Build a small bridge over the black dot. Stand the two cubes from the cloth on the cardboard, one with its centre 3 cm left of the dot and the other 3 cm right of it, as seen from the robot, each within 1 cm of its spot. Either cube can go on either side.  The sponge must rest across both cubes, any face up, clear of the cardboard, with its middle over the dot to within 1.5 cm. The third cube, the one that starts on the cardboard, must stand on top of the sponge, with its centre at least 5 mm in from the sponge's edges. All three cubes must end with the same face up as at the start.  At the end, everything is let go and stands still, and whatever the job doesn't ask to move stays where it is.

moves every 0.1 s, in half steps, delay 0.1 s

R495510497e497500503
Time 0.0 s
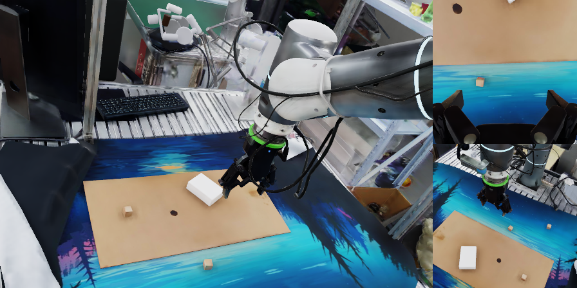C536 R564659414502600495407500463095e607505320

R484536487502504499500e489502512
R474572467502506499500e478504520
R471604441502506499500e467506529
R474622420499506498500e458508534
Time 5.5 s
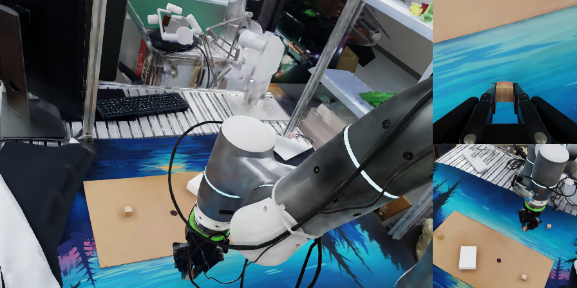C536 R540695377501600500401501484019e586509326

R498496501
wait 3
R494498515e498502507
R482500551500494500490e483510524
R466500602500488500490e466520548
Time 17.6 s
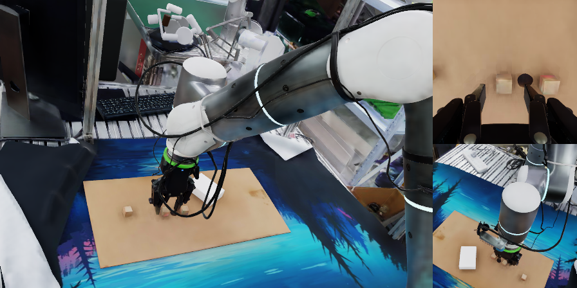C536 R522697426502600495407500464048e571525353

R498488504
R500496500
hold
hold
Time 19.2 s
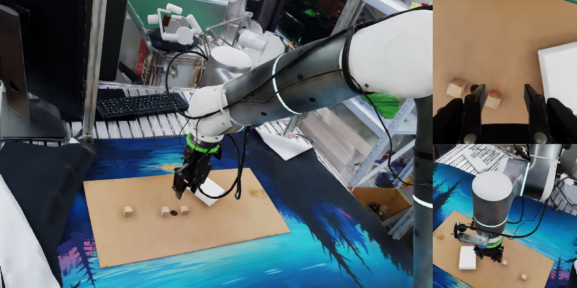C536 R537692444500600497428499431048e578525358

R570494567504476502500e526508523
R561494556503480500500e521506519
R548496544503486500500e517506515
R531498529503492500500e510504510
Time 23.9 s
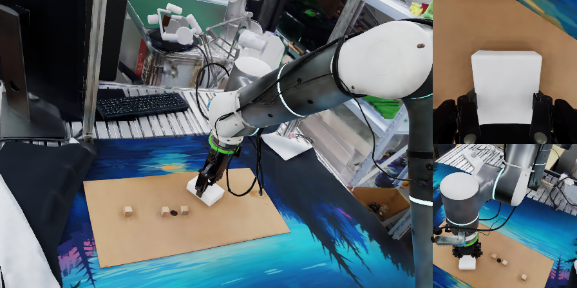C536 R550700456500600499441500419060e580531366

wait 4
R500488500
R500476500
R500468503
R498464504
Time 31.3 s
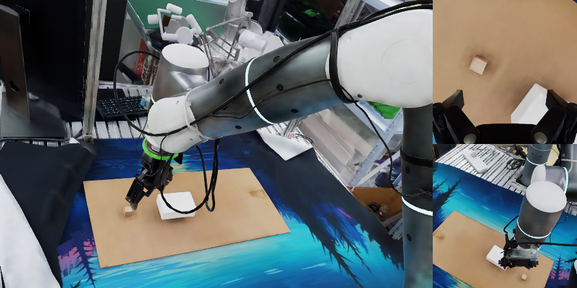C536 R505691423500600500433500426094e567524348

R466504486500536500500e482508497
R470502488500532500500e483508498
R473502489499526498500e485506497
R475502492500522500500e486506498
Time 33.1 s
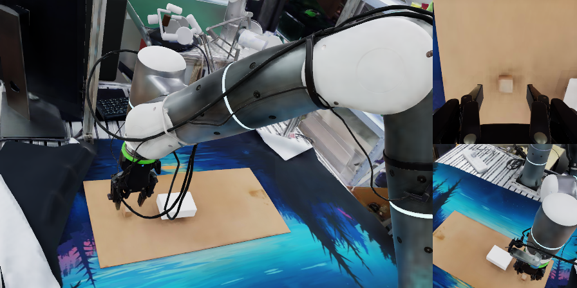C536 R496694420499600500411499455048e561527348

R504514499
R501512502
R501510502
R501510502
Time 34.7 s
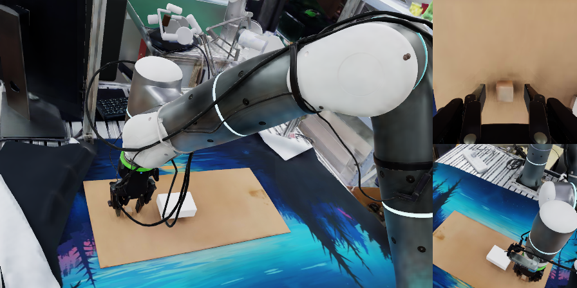C536 R496700420500600499411500455048e558530350

R500502500
hold
hold
hold
R500500500501498502460
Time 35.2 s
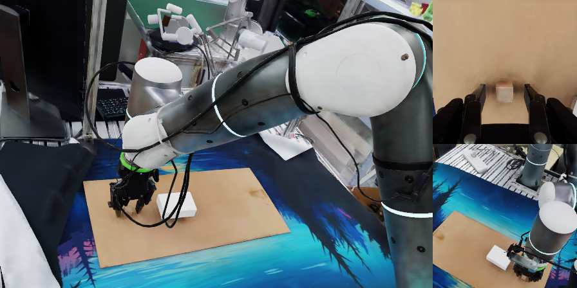C536 R496700420500600499411500455048e558530350

R500500500501498502460
R504502499500500500460
R502500499500500500470
R500500500500500500481
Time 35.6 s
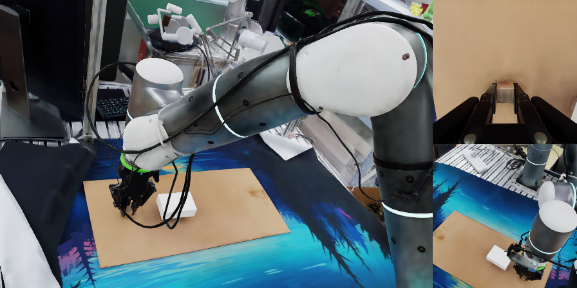C536 R496700420499600500411499455019e558530350

R500500500500500500481
R500500500500500500481
R502500499
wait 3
R500488500
R500476500
R498468501
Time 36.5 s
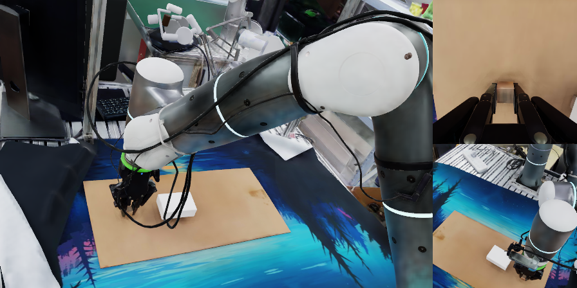C536 R496699420500600500411499455019e559529349

R497466503
R498472504
R498470504
R498468501
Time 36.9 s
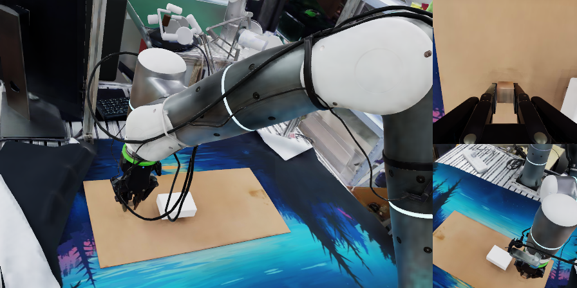C536 R496694420500600499411500455019e562526347

R497466503
R497466505
R497470505
R498482504
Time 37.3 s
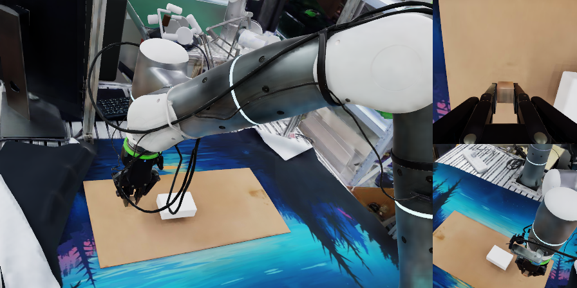C536 R496689420500600499411499455019e564525346

R500492503
hold
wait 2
R568494527500506497490e531486503
R693480561500516497490e591462504
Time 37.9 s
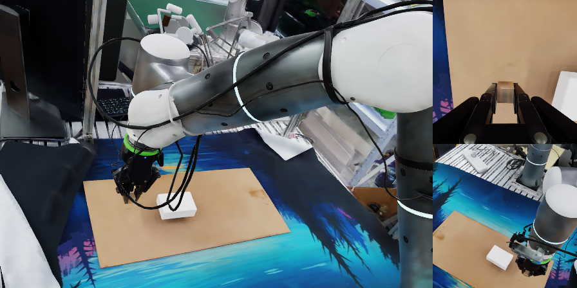C536 R497687420500600500411500455019e566523346

R736478567500522500490e610454499
R661486540500520500490e572472496
R557496508500508500490
R499498496
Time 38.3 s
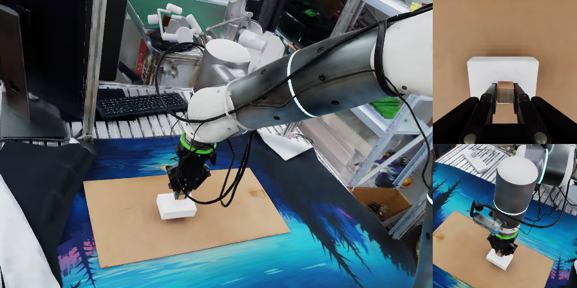C536 R529684430500600500407500464019e579518346

R495500497
hold
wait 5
R500510500e495504507
R500528500e486512514
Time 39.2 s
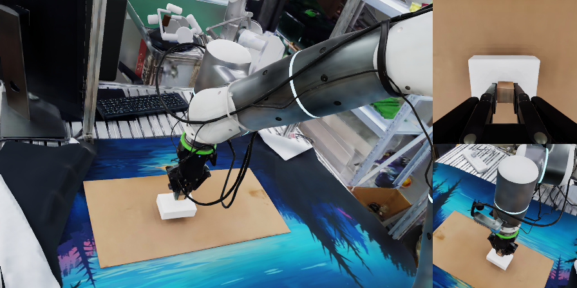C536 R528684430500600501407500463019e579518346

R502538496e484514518
R505528493e487510513
R505512496
hold
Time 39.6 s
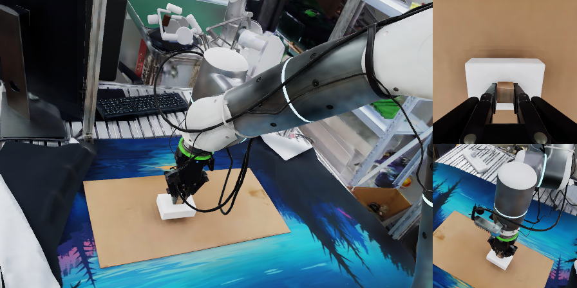C536 R528688429500600500407500463019e578519348

hold
hold
R500500500500502500529
R500500500500502500529
R499488498500500500529
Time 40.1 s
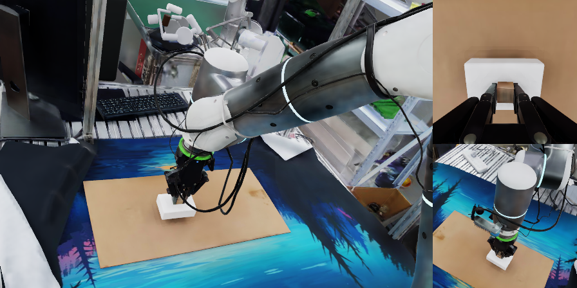C536 R528688429500600500407500463024e578519347

R499476498500500500520
R497466503500500500506
R495464504
R494476505
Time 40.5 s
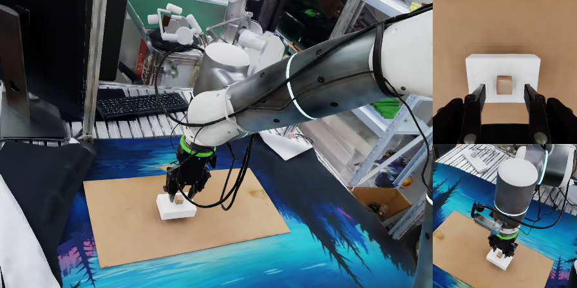C536 R529685429501600500407500463048e579518346

R495488504
hold
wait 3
R504476486e516486482
R515426455e549462440
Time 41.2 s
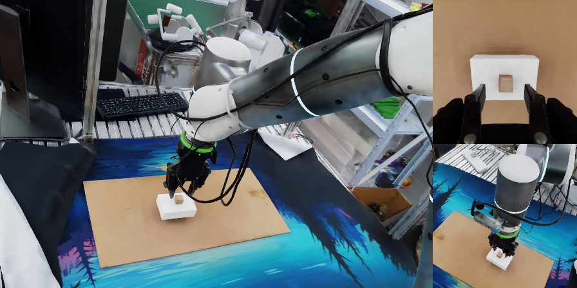C536 R529682429500600500407500464048e581516343

R524388432e580444405
R518398439e575454411
R506444469e542476451
R501482489
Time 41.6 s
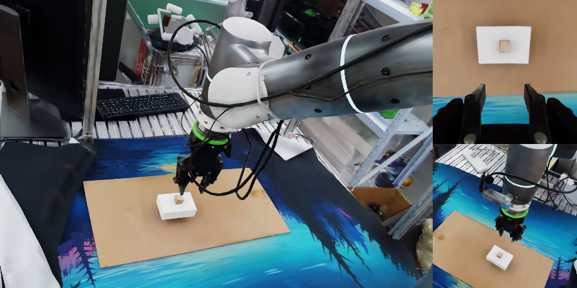C536 R532666419500600500407500463048e591509332

R503500495
R503502497
hold
hold
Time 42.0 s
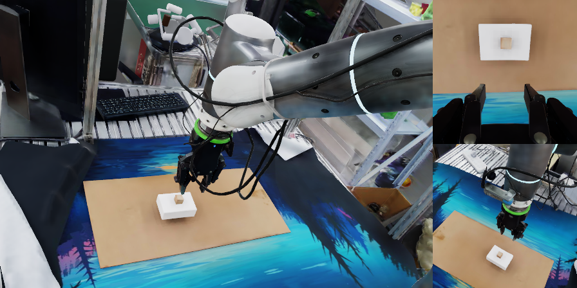C536 R533665418500600500407500463048e593508330

hold
hold
hold
hold
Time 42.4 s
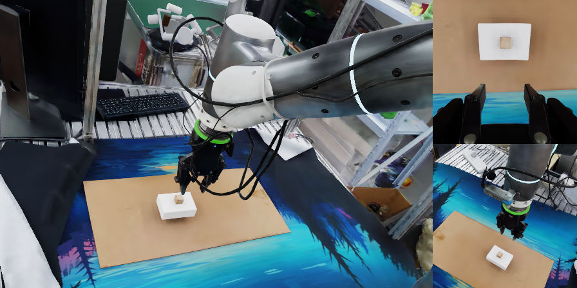C536 R533665418500600500407500463048e593508330

hold
hold
hold
hold
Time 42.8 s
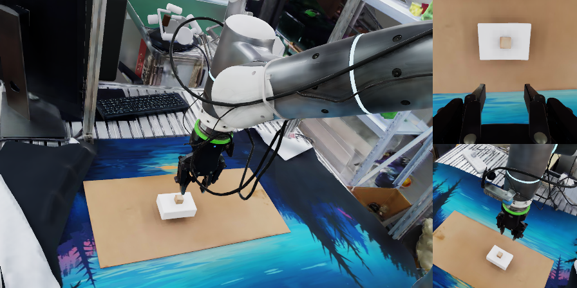C536 R533665418500600500407500463048e593508330

hold
hold
hold
hold
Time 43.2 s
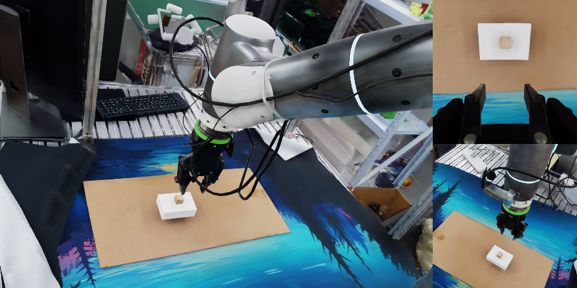C536 R533665418500600500407500463048e593508330

done
